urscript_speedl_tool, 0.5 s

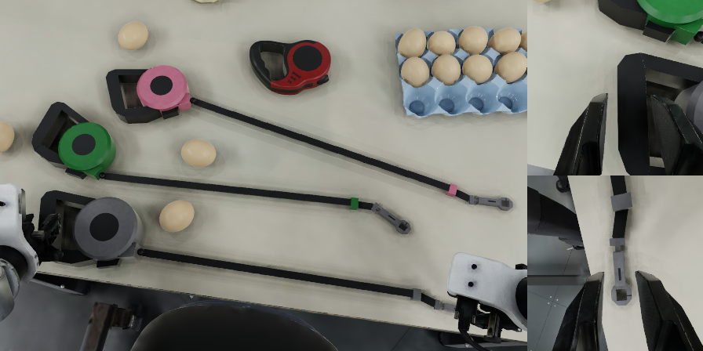R 259 648 56, -32 95 3, 34 8 94, 23. L -296 640 172, -3 72 70, 100 1 4, 32. Camera 685, 0 94 34, 100 0 0

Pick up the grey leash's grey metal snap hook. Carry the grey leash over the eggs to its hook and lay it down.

speedl(in_tool([-0.007, 0.002, 0.023, 0.00, 0.00, 0.00]), a=5) # right
rq_move(186) # right
speedl(in_tool([-0.019, 0.001, 0.020, 0.00, 0.01, 0.00]), a=5) # left
rq_move(159) # left
